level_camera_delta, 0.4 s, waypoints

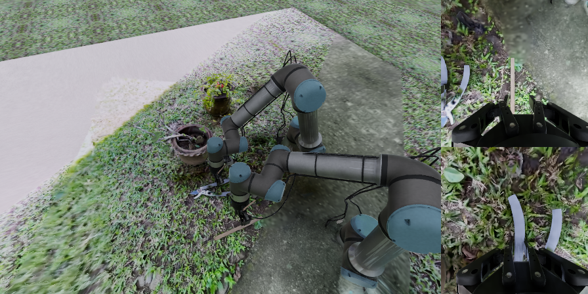R -10 1105 641, 4 99 -10, 37 -11 -92, 29. L 91 961 380, 7 99 -15, 40 -17 -90, 54. Camera 1130, 0 78 63, 100 0 0

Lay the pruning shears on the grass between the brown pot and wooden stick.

R499480500500500500525 L500500500500500500499
